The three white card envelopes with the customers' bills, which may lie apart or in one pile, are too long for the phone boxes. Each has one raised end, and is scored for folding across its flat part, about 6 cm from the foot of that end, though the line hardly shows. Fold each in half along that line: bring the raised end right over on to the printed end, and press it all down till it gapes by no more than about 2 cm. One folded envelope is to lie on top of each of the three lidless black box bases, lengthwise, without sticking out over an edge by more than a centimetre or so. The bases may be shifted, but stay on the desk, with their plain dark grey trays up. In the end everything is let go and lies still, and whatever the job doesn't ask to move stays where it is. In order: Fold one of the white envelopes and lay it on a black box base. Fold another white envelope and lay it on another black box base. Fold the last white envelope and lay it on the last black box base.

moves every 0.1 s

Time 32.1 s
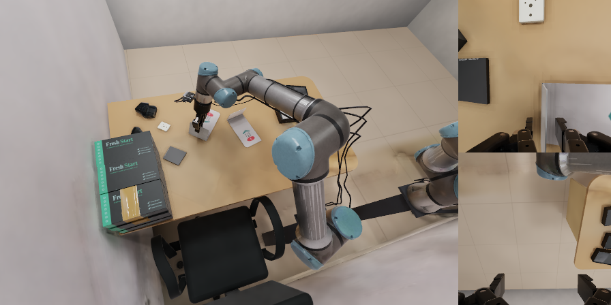C564 R775597373489587547402500478087 L492726385489596474537528588031

L500500500500500500470
L501500500500500500470
L500500500500500500470
L500499500
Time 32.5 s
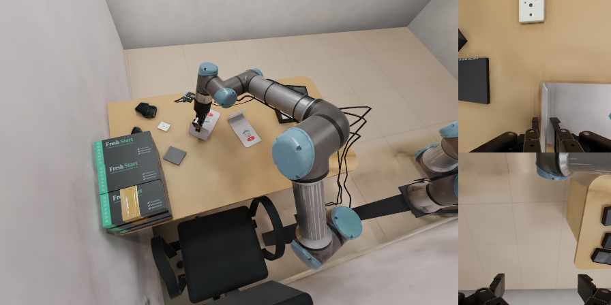C564 R775597373489587547402500478087 L492726385489596474537528588010

L500499501500500500484
hold
hold
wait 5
L503480505
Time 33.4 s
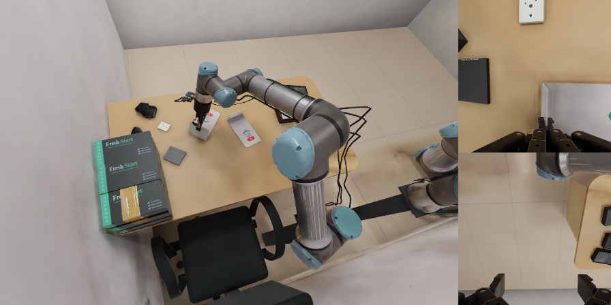C564 R775597373489587547402500478087 L492725385489596474537528588003

L505459510
L507440517
L509425524
L512420530
